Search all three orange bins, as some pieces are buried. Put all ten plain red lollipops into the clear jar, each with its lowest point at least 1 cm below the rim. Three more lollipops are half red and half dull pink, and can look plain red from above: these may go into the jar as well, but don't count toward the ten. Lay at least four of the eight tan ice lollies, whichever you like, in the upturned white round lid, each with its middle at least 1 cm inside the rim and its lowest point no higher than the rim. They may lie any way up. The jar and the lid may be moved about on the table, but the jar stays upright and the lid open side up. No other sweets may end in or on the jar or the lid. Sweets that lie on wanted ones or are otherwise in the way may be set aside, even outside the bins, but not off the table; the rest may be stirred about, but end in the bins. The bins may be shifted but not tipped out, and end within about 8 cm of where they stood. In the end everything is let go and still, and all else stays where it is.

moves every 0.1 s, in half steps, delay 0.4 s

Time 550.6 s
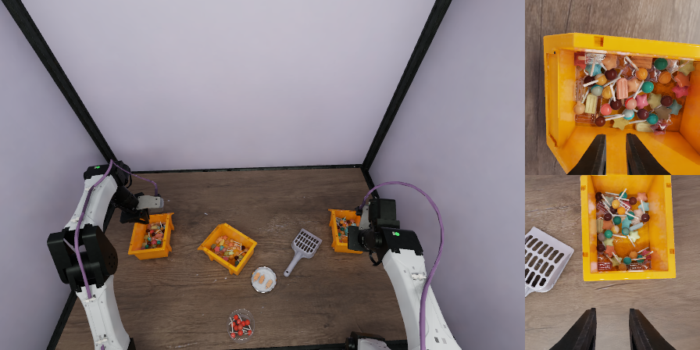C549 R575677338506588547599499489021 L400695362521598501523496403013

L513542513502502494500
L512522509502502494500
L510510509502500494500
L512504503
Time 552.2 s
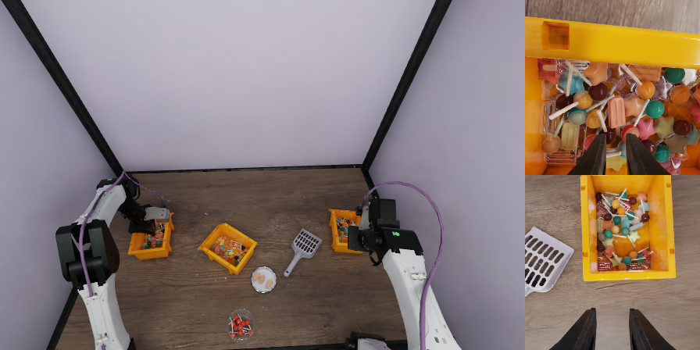C549 R575677338506588547599499489021 L401709360523597497522491403013

L508498496
L508498496
L508498498
L508498496
L508498498
L508498496
L508498498
L508498496
L508498498
L508498498
L512494505502488506500
L515490511501474518500
L517486519502464528500
L511474525506458536500
L499476522508464529500
L487480513509474521500
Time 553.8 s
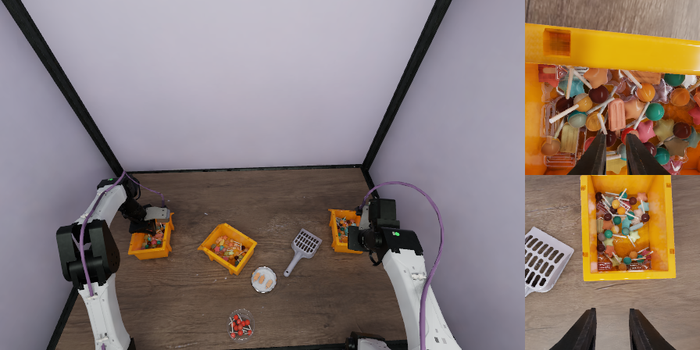C549 R575677338506588547599499489021 L403711361522597496525491404013

L483478509509484513500
L482474505510490509500
L486468507512494507500
L486468505510496507500
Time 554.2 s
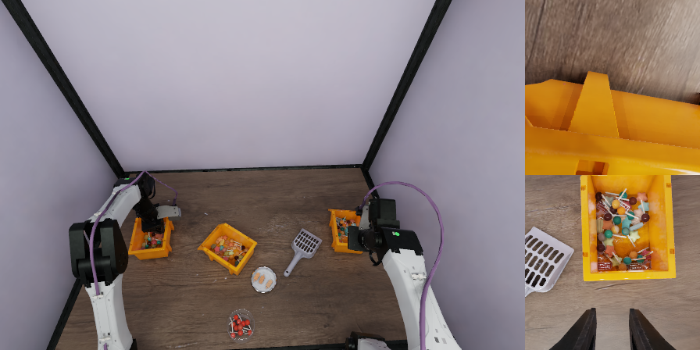C549 R575677338506588547599499489021 L407713363510599497538493408013

L488466505510496505500
L488466505510496505500
L488466505510496505500
L488466505510498505500
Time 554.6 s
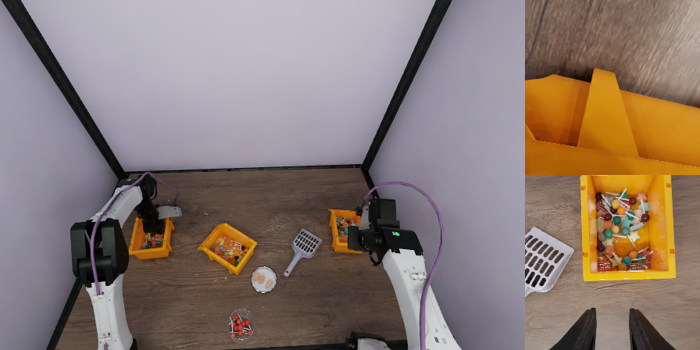C549 R575677338506588547599499489021 L406714363508600497541494409013

L488466503510498505500
L488466503510498505500
L488466503508498504500
L488464503508498504500
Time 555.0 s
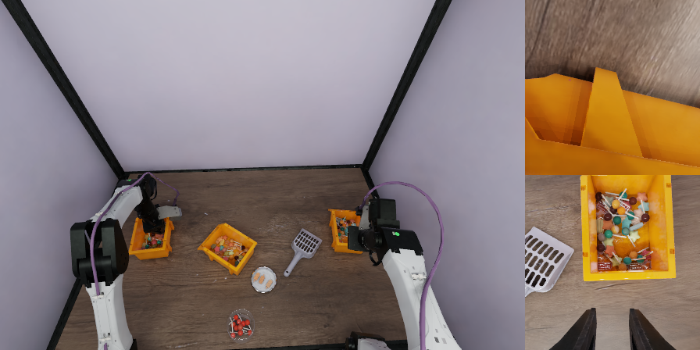C549 R575677338506588547599499489021 L406714363508600497541494409013

L488466503508498504500
L488464503508498504500
L488464503508498504500
L488466503508498504500
L488464503508498504500
L488464503508498504500
L488464503508498504500
L488466503508498504500
L488464503508498504500
L490466503508498504500
L490470503508498502500
L490472503506498502500
L492472502506498502500
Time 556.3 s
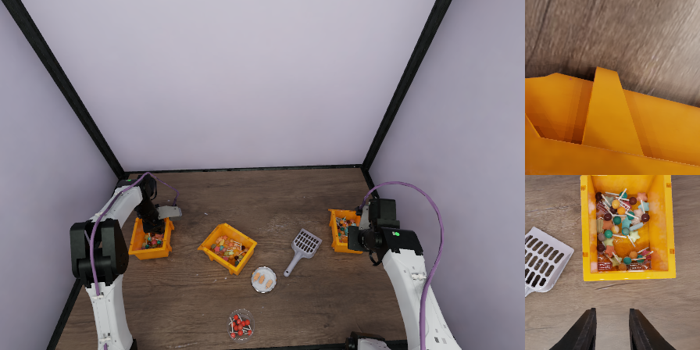C549 R575677338506588547599499489021 L406713363508600498541495409013

L492472502506498502500
L492472502506498502500
L492472504506498502500
L492472502506498502500
L492474502506498502500
L492478502
L492482500
L492484500
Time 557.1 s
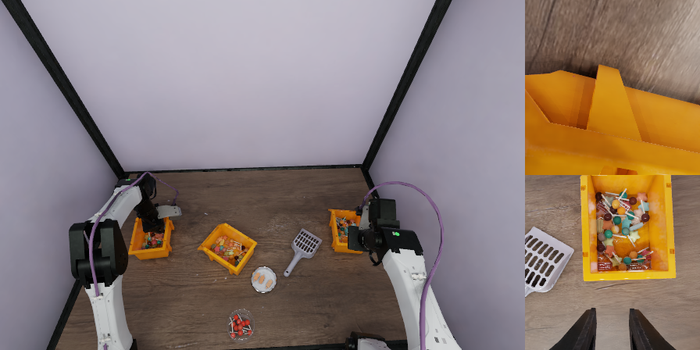C549 R575677338506588547599499489021 L406712364507600499541496409013

L492484500
L492484500
L492492500
L492500500
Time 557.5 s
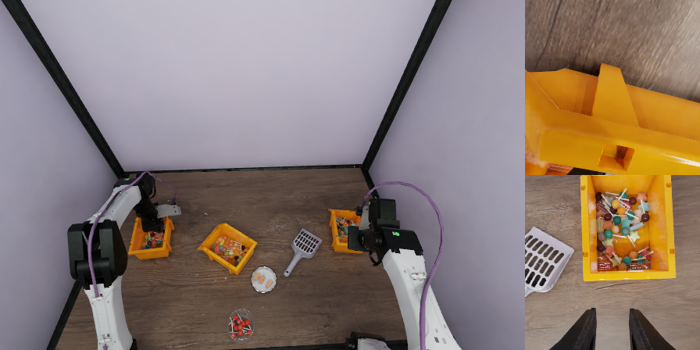C549 R575677338506588547599499489021 L406711364507600500541497409013

L492510500
L492518500
L492516502
L492508506
L492504506
L492502506502498502500
L492502504
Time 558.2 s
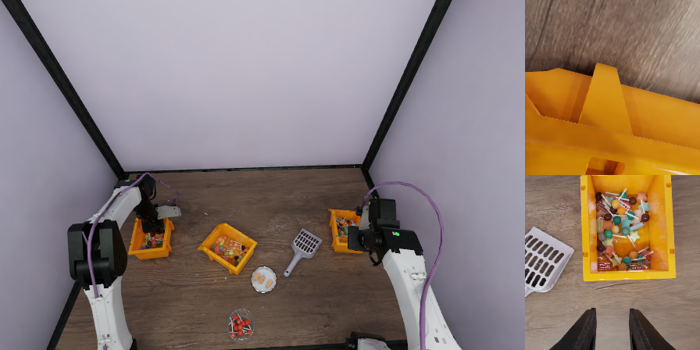C549 R575677338506588547599499489021 L406713363507600499541497409013

L494502502
L494502502
L494502502
L494502502
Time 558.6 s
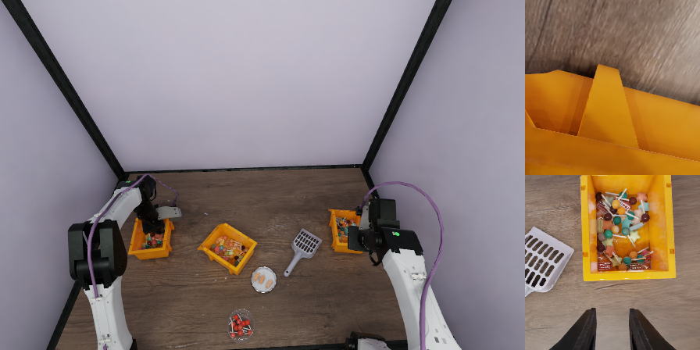C549 R575677338506588547599499489021 L406713363507600500542497409013

L494502502
L494502502
L496502502
L498502502
hold
L500502500500500500495
L500502500500500500495
L500502500500500500495
L500502500500500500495
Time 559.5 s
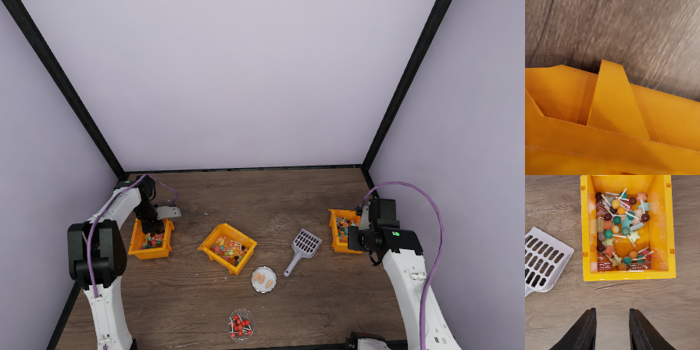C549 R575677338506588547599499489021 L405714363506600501542498409013

hold
hold
hold
hold
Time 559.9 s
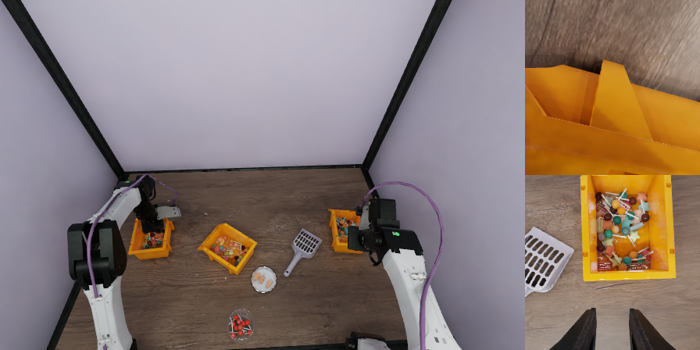C549 R575677338506588547599499489021 L405714364506600501542498409000

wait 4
L500484500
L500466502
L502456502507500486500
L502446504513500475500
L506448496520500463500
L513450489524502455500
L521464489520506463500
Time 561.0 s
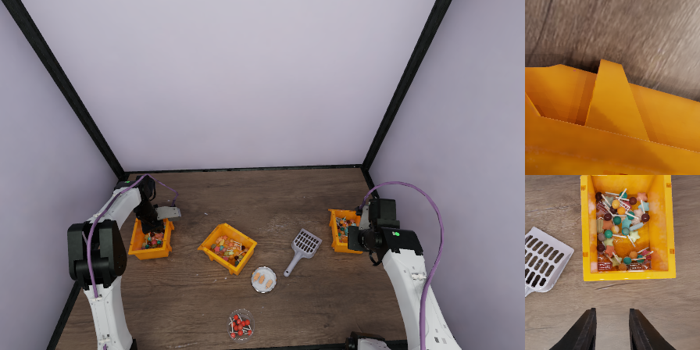C549 R575677338506588547599499489021 L405713363506600500543498410000

L526476501516508473500
L525484513513510485500
L525492511509510488500
L522492509506508492500
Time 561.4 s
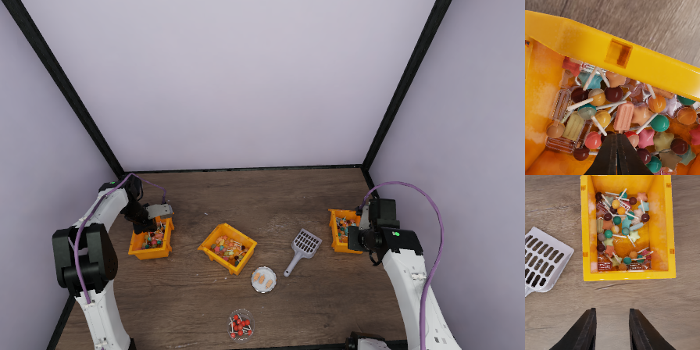C549 R575677338506588547599499489021 L402707360521598507547497412000

L520492507504508492500
L518492507504508492500
L518492507504508492500
L518492507504508494500
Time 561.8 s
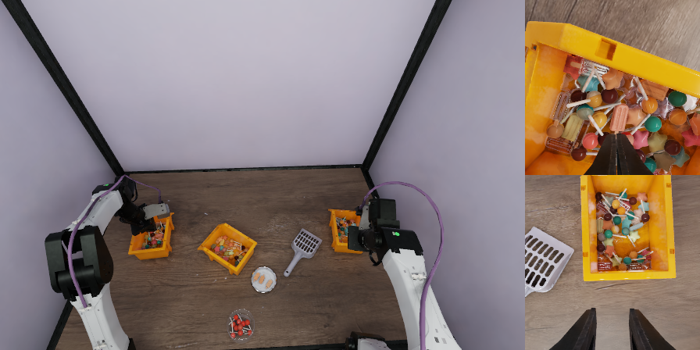C549 R575677338506588547599499489021 L403706361524596510546498411000

L518492507504508494500
L518492507504508494500
L518492507504508494500
L518492507504508494500
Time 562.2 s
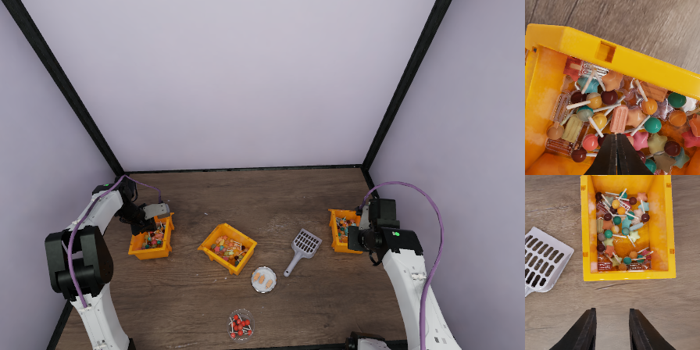C549 R575677338506588547599499489021 L404706361525596510546498411000

L518492507504508494500
L516492507504506494500
L512492505504504496500
L508494504
L504494504
L504494504
L504494504
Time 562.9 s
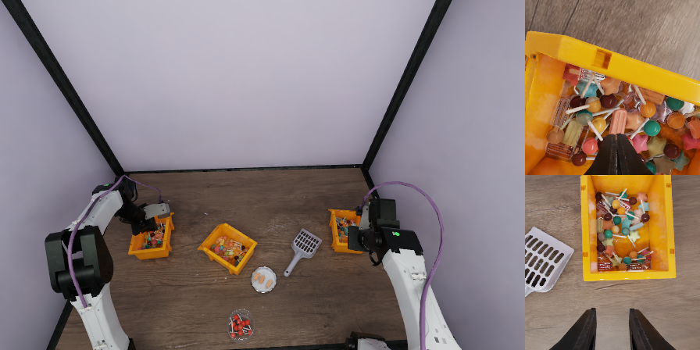C549 R575677338506588547599499489021 L405706361527596511544498410000

L504494504
L504494504
L504494504
L504494504
L504494504
L502510500
L498524496
L498528494
L498532494
L498526498
L498524500
L498524500
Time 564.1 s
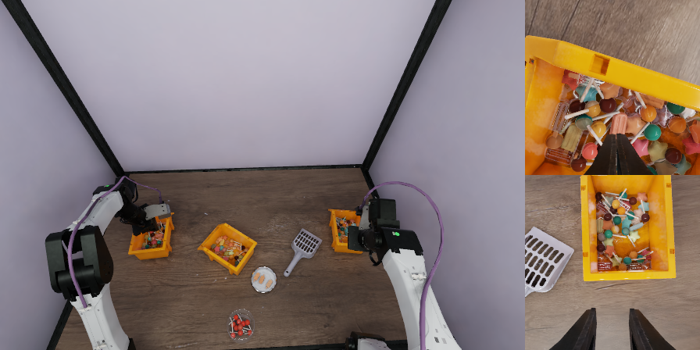C549 R575677338506588547599499489021 L405708361528595511544498410000

L498524498
L498524498
L498528494
L500526494496500500500
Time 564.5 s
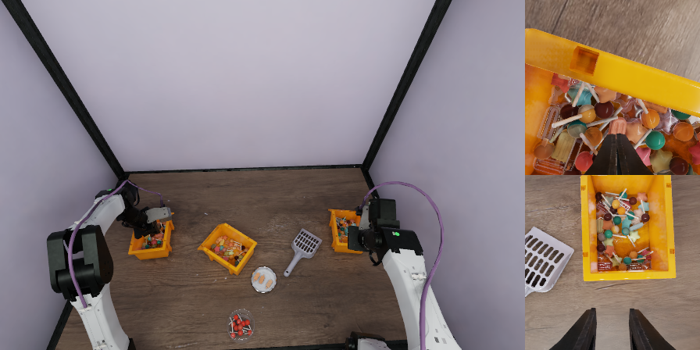C549 R575677338506588547599499489021 L405711361527595512543499410000

L500528492494500500500
L500522492494500500500
L498522492492500500500
L498522492492500500500
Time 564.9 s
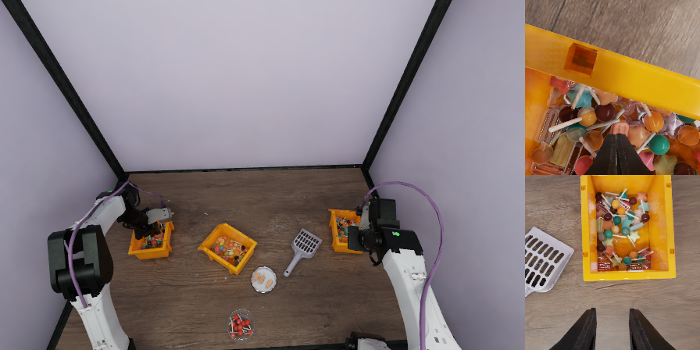C549 R575677338506588547599499489021 L405712361527595513543500410000

L498522492494500500500
L496522494
L496522494494500500500
L498522492494500500500
L500522492494500500500
L498522494494500500500
L498522492494498500500
L498522492492498500500
L498522492494498500500
L498522492492498500500
L498522494494498500500
L498522492494498500500
L498522494494498500500
L498522492494498500500
L498522492492498500500
L498522492492498500500
L498522492492498500500
L496522494494498500500
L496522494494498500500
L498522494494498500500
L498522494494498500500
L498522494494498500500
L498522494494498500500
L498522492494498500500
L498524492492498500500
L499526490492498500500
L499524490492498500500
L498522492492498500500
L498522492492498500500
L498522492492500500500
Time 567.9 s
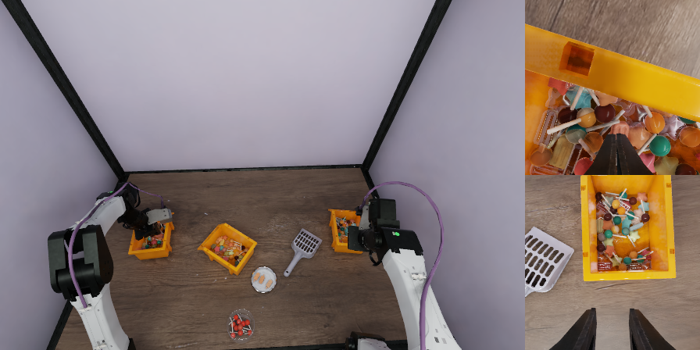C549 R575677338506588547599499489021 L405713361527595513543500410000

L498520494494500500500
L498518494
L498518494
L498518494
L498518494
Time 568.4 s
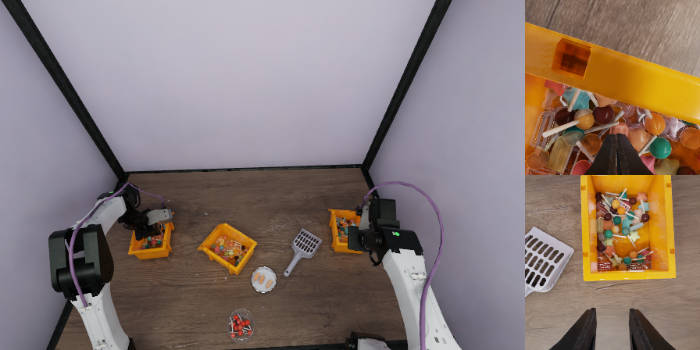C549 R575677338506588547599499489021 L405713361527595512543499410000

L498518494
L500518494
L500518494
L501518490
L501518486
L503518482
L503520478
L503520476494500500500
L504520472494500500500
L506520468492500500500
L506520466490498499500
L506520464488498499500
L506518464486498497500
L506518464486498497500
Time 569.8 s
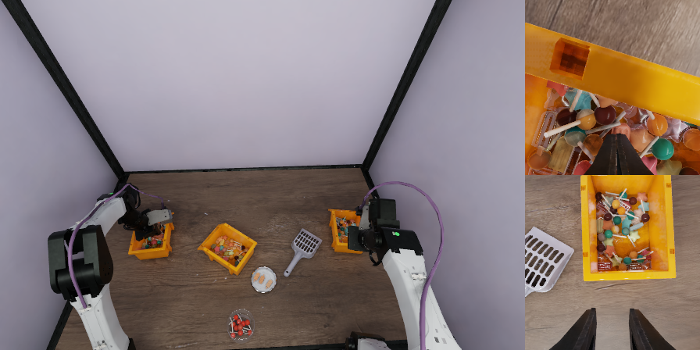C549 R575677338506588547599499489021 L405714361527595515542502409000

L506518464484498497500
L508518464484498497500
L506518462484498497500
L506518462484498497500
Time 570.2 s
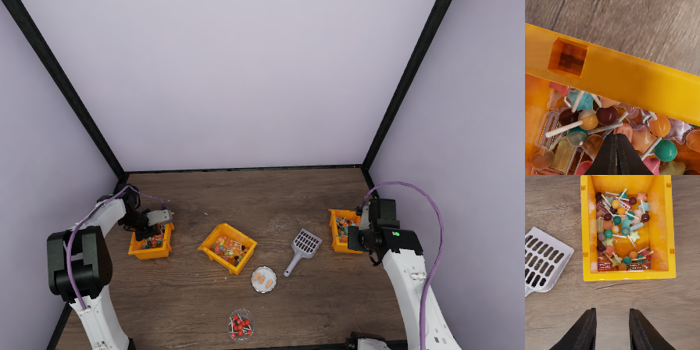C549 R575677338506588547599499489021 L405714362526595516542504409000

L506518464484498497500
L508516462484498497500
L508512460484498497500
L508512458484498497500
L508510456484498497500
L509510454484498497500
L509510454484498497500
L509510454484498497500
L508510456484496497500
L508510456484496497500
L508510456484496497500
L508510456484496497500
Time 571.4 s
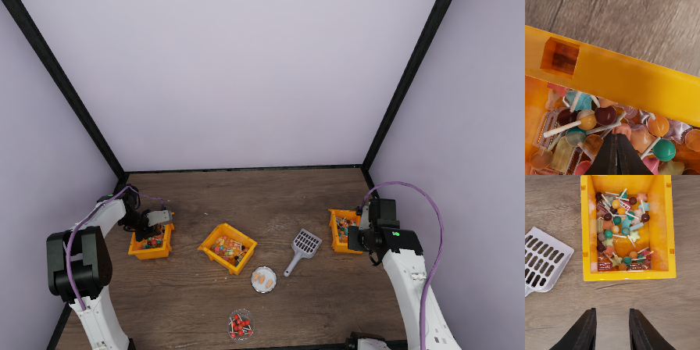C549 R575677338506588547599499489021 L405714361526595516542504409000

L508510458482496497500
L508510458482496497500
L508510458482496497500
L504498472482510505500
